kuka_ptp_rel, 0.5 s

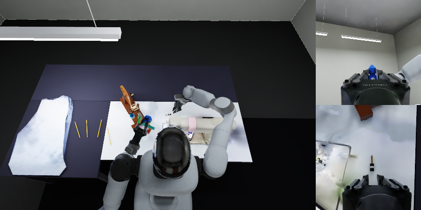R joints 22 69 -96 61 48 -8 -51, 552 -78 54, -6 35 -94, 99 16 -1, 22. L joints 124 -75 -34 -139 -14 -26 15, 329 123 393, 84 -42 34, -43 -90 -5, 19. Camera -170 42 1427, 50 1 -87, 1 -100 0

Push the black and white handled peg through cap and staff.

R: GRIP(20.6)
L: PTP_REL {A1 0.23, A2 2.16, A3 1.28, A4 1.31, A5 3.01, A6 -2.98, A7 -3.83}
L: GRIP(0.0)
